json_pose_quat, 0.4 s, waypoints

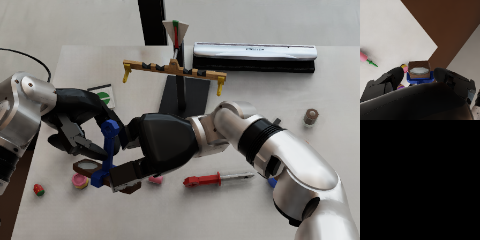R 232 73 130, -20 67 -71, -56 51 65, 48, tips -15 49 127, -16 105 124, -48 37 56. L 267 103 141, -76 -61 -22, 59 -51 -63, 14, tips 20 75 120, 24 96 125, 51 43 48. Camera -3 -26 708, 50 2 -87, -2 -100 -4
{"right": {"position": [0.232, 0.073, 0.130], "rotation": [0.019, -0.313, 0.870, 0.380], "gripper": 0.048, "thumb": [-0.015, 0.049, 0.127], "index": [-0.016, 0.105, 0.124], "middle": [-0.048, 0.037, 0.056]}, "left": {"position": [0.267, 0.103, 0.141], "rotation": [0.007, -0.603, -0.496, 0.625], "gripper": 0.014, "thumb": [0.020, 0.075, 0.120], "index": [0.024, 0.096, 0.125], "middle": [0.051, 0.043, 0.048]}}

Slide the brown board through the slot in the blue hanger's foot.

{"right": {"position": [0.213, 0.032, 0.136], "rotation": [0.004, -0.273, 0.887, 0.372], "gripper": 0.053, "index": [-0.016, 0.104, 0.124]}, "left": {"position": [0.289, 0.111, 0.151], "rotation": [-0.119, -0.663, -0.525, 0.520], "gripper": 0.000}}
